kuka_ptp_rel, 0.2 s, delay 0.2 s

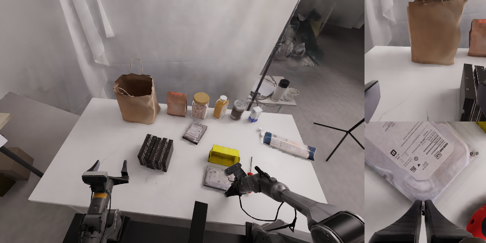R joints 41 76 -23 3 29 -9, 185 -211 50, 21 13 -97, 52 -86 0, 3. L joints 5 1 -3 4 15 -3, 184 325 205, 98 11 -15, 11 -99 -5, 100. Camera -117 25 871, 64 3 -77, 8 -100 2

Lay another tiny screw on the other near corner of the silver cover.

R: PTP_REL {A1 0.03, A2 0.17, A3 0.01, A4 0.00, A5 -0.16, A6 0.03}
R: GRIP(0.0)
